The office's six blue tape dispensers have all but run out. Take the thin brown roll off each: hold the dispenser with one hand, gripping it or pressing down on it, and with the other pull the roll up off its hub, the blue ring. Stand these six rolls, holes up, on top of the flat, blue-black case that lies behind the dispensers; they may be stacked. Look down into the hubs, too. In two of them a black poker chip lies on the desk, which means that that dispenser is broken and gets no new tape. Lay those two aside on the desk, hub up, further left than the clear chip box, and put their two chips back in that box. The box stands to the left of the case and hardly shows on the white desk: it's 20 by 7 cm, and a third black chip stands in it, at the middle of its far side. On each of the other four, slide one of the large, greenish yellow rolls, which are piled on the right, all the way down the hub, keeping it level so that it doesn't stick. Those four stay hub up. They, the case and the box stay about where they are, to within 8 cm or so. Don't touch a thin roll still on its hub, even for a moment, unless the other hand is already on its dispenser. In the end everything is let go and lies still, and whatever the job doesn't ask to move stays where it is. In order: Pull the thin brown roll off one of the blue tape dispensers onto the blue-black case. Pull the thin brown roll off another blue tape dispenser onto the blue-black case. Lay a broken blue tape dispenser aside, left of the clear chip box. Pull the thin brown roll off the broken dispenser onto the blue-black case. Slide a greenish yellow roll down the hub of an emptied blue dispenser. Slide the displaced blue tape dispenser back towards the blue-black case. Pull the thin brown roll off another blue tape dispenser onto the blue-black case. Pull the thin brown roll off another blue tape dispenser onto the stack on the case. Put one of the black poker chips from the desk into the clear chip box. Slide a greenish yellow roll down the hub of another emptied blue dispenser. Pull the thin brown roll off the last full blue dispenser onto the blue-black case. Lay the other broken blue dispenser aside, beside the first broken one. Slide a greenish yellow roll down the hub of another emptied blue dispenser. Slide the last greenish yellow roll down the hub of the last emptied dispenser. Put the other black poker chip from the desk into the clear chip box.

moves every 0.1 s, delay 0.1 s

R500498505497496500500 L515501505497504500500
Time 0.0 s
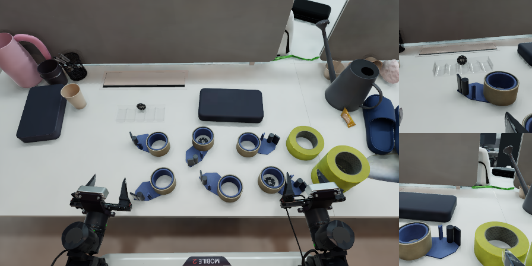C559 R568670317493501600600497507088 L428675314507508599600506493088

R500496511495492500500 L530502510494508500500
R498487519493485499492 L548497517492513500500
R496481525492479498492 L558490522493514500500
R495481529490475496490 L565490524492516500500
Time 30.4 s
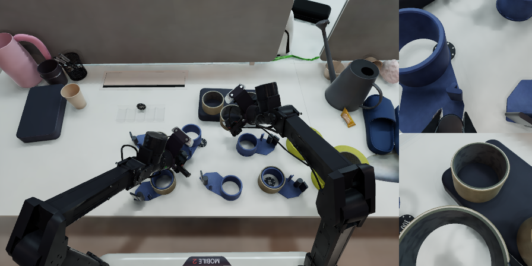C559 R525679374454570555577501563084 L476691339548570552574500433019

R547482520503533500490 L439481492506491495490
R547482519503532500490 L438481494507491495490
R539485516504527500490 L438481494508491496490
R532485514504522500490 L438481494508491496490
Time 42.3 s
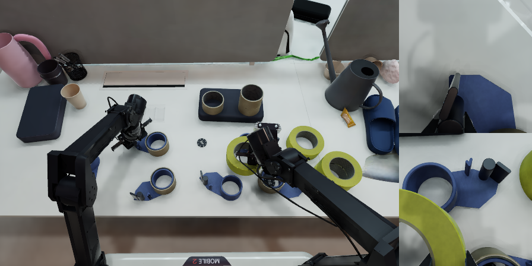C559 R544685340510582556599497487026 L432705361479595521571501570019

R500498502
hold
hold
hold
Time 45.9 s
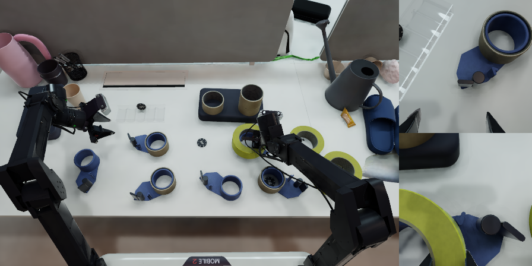C559 R551697360508582557599499487026 L417681363560577524539499408059

R498503499 L505496495501507496500
R499502499 L505495498501502497500
L504496499501501497500
L504496499500500497500
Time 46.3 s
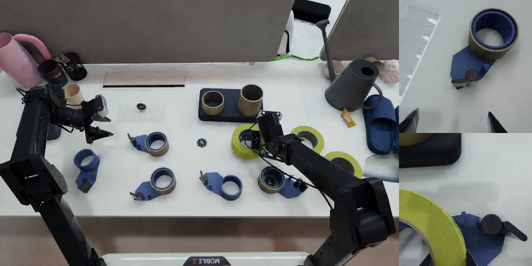C559 R551698360507582557599500487026 L418681362562576522534499406059

L504496499500500497500
L503497499
L502498500
hold
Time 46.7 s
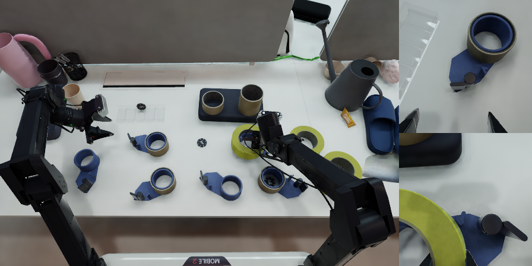C559 R551698360507582557599500487026 L418680362563574521534498406059

hold
hold
R500500499500500500517
R500500499500500500517
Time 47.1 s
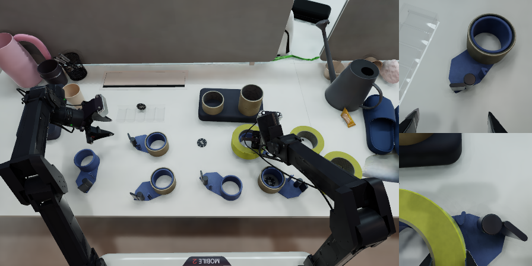C559 R551698360507582557599501487029 L419680362564574521534498406059

R501501499500500500513
R502503497
R501503497
R501503497
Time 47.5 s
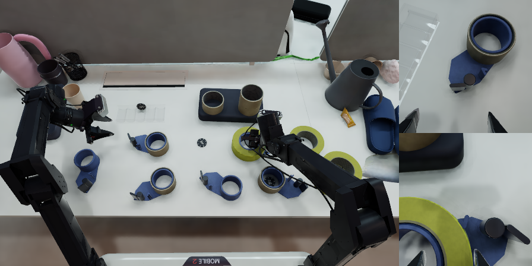C559 R550697361506581558599501487041 L419680362564574521534498406059

R501503497
R500490494 L504508500500503499500
R498478491 L508517501501505499500
R474475489502496499507 L514531501501508498500
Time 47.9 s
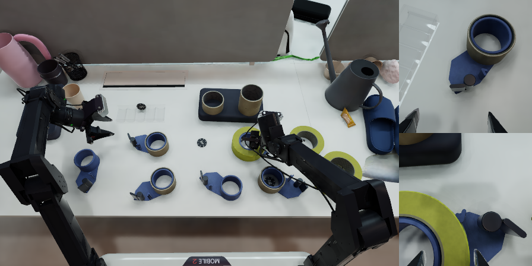C559 R551694358507582557599501487041 L419682362565573521532499405059

R451480488503492499507 L517540502501511498500
R433488486504489499511 L517540503501510498500
R431490488505489499508 L516535503501507499500
R430492490506489499512 L514528503501503499500
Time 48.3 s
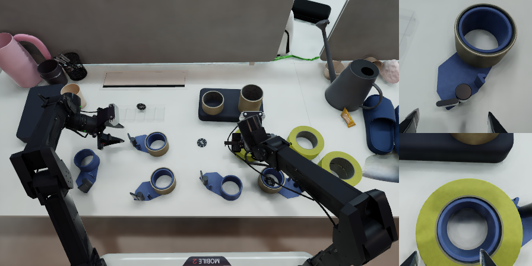C559 R528688353499579561600500502055 L427695362569572513520498402059

R430492490506489499508 L512525503
R430491491506490500512 L509522503
R429491491506490501508 L508520503
R430492490506490501512 L505512502500500500460
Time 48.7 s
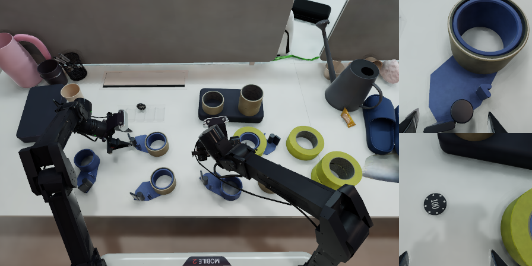C559 R500685347488575565598499519069 L431703363569571513519499402059

R429492489506489500508 L502507501500500500460
R430492490506489500511 L500504500499500500463
R433492490506489500507 L499504499499499500471
R447494492505492500508 L499503499499499500471
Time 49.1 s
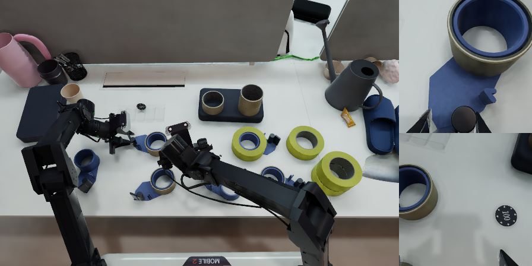C559 R472683342476570567594500534083 L431704363569571513519499402038

R458496494504494499505 L499503499499500500471
R479498498503497499500 L499503499
R494500501 L499503499
R500499502 L499503499
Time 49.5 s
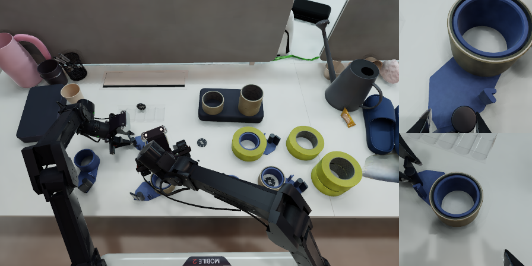C559 R461682339472569567592499540087 L431704363570571513519499402038

R501499502 L499503499
R500499502 L499503499
R500499502 L499503499
L499502499
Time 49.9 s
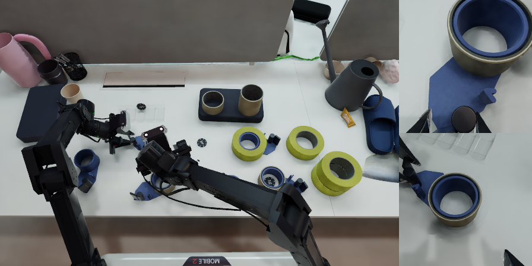C559 R462682340473568568592498539087 L431704363570571513519499402038

L499502499
L499502499
L499502499
L499502499
L499502499
L499502499
L499502499
R497508506 L499502499
R494516512 L499502499
